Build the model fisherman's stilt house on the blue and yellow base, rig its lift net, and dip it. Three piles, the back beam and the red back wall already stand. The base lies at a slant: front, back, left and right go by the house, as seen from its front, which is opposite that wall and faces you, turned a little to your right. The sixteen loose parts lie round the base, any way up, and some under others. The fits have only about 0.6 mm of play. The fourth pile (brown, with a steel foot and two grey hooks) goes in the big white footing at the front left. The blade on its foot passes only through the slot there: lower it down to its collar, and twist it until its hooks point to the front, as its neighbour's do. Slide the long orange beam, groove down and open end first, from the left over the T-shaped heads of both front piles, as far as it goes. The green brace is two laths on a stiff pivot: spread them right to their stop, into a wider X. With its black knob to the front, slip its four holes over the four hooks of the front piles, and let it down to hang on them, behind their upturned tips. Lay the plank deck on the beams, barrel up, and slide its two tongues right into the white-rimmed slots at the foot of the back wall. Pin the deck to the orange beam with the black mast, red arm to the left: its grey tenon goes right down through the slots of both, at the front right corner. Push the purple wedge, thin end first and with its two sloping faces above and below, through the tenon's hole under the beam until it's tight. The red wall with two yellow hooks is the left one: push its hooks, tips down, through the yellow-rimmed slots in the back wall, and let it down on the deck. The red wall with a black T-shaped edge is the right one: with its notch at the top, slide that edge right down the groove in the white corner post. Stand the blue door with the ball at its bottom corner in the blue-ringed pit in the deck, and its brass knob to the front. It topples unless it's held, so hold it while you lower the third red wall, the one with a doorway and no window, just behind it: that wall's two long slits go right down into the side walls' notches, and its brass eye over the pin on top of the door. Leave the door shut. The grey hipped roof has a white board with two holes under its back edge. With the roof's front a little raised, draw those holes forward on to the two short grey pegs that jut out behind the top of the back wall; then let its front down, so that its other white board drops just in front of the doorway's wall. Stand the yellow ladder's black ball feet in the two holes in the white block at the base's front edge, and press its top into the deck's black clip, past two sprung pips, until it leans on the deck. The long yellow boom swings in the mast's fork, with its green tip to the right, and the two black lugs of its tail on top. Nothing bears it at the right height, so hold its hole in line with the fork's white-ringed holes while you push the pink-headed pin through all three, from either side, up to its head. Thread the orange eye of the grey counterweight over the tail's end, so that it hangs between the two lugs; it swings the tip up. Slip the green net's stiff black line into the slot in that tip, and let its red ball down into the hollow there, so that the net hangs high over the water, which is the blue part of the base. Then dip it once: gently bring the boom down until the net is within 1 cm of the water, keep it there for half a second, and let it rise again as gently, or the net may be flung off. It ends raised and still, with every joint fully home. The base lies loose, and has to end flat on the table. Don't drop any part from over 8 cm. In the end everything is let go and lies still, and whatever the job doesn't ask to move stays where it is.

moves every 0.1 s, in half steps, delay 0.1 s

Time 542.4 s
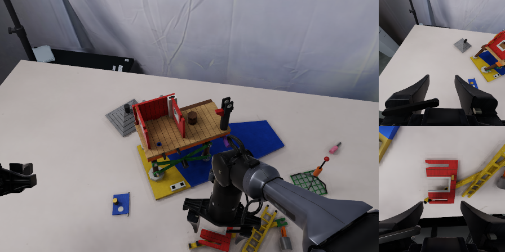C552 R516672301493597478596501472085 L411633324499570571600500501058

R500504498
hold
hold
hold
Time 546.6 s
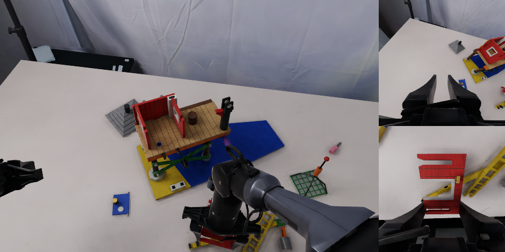C552 R516673299493598481597502476071 L417632325509571569598483505025

R519468527527458491490 L554496505482490454500
R519470531527458491490 L556496505480488455500
R517472532529458491490 L555494503479488457500
R518474534529458491490 L553494503477488457500
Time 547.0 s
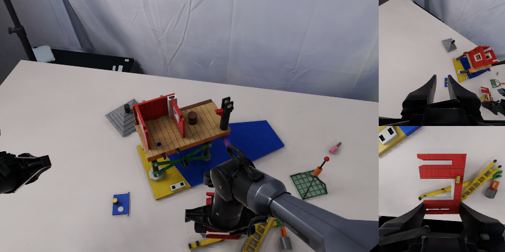C552 R519669301500599490600500495071 L424632326521573565592463513025

R516474534529458491490 L553494501475488460500
R516472536529458489490 L553494501475488460500
R514470538529458489490 L553492501473486460500
R512468538529458489490 L551492502471486460500
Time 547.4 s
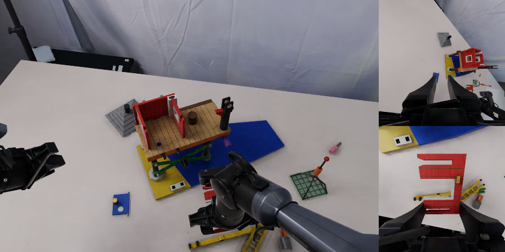C552 R522665305506600506598493520071 L433631326534575557578444527025

R511466541529458489490 L551490500471486460500
R509466541528456487490 L551490500469486463500
R507464541528456487490 L553490499469488463500
R505462540528458487490 L551490500468488465500
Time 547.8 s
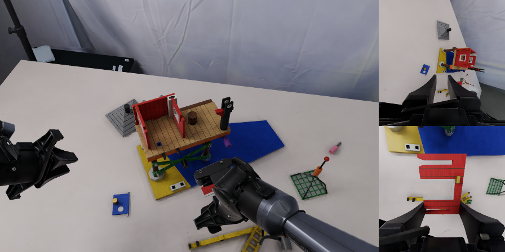C552 R524662310509598519591485538071 L440630326544574551563434541025

R501460540528458487490 L550488498468486465500
R501458540528458487490 L550486498468486467500
R498456539528458487490 L550486498466486467500
R496454539530458487490 L551486500464488467500
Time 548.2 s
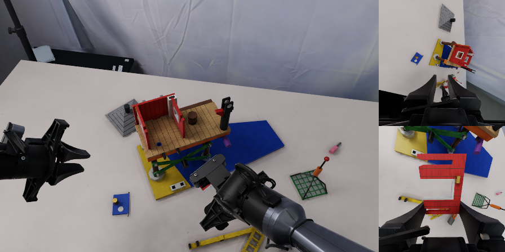C552 R525657316509593535577471557071 L448628326555572542543432560025

R494452537530458487490 L551486500464488467500
R494450537530458485490 L550484498464488467500
R492448536530460485490 L550484498463488470500
R489446534530460485490 L550482498463488470500
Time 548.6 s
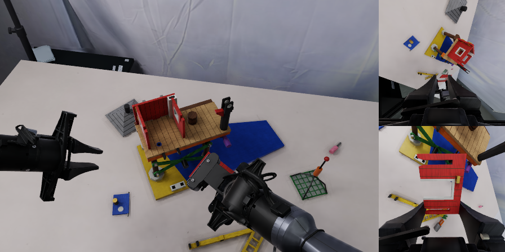C552 R525652320507587549560457568071 L455627326564569534525439575025

R489444532530460483490 L550482498461488470500
R489444530530460483490 L550484498461488470500
R486442527530460483490 L550482498459490472500
R486442525530460483490 L549482500459490472500
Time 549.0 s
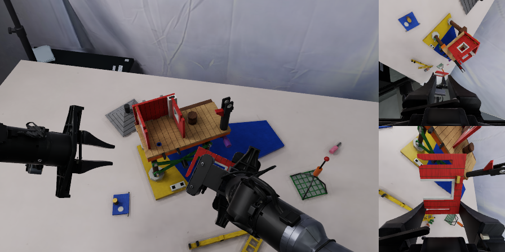C552 R524646324503579561539443572071 L462624326572564527509453588025

R484440523530460483490 L549480500459490472500
R485440521529462481490 L550480498459490474500
R485438521529462481490 L550478498457490475500
R489438518529464479490 L550478498457492475500
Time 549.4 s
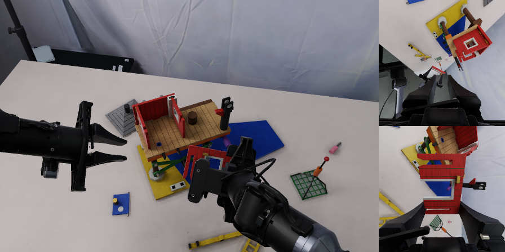C552 R522640327497572570520432571071 L468622327578559521497470595025

R488438514531464479490 L550478498457492475500
R490438512531466479490 L551478500457492475500
R489440510531466479490 L553478499455492475500
R489440508531466477490 L553476499456494477500
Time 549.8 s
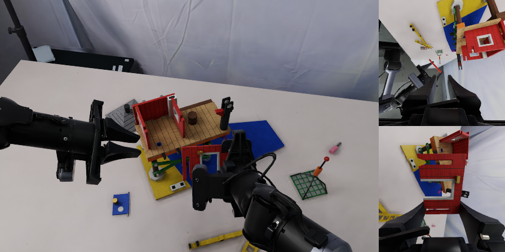C552 R520632328490562577497422562071 L476619327584552515487493599025

R493444505527470479490 L553476499456494477500
R497450505523476482490 L553476499456494477500
R499462504516486489490 L555476499454494477500
R501472506512494496490 L557476501454494477500
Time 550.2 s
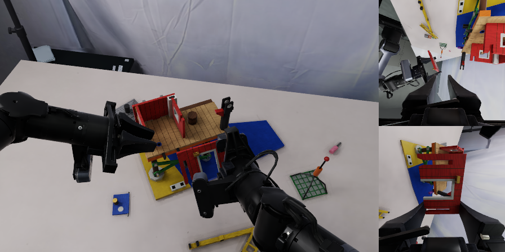C552 R518626329483554583475416549071 L484616328590543509481521596025

R503480506508498501490 L559478500456496479500
R503482506506500501490 L555482501463496482500
R503480506505502503490 L547486502471498485500
R503480506505502503490 L539492504480498491500
